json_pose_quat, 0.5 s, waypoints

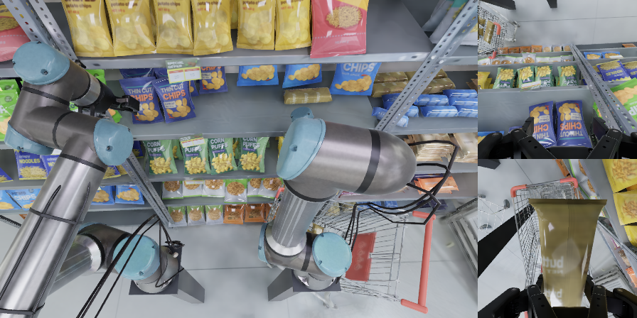R 359 -347 -71, -26 -38 -89, 83 -56 0, 59. L 366 331 309, 45 -2 -89, 2 100 -1, 88. Camera -160 -4 877, 53 -1 -85, -2 -100 1
{"right": {"position": [0.359, -0.347, -0.071], "rotation": [0.108, 0.859, 0.455, -0.209], "gripper": 0.059}, "left": {"position": [0.366, 0.331, 0.309], "rotation": [0.234, 0.011, 0.972, -0.007], "gripper": 0.088}}

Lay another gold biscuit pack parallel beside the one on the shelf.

{"right": {"position": [0.512, -0.335, 0.063], "rotation": [0.249, 0.638, 0.690, -0.235], "gripper": 0.058}}
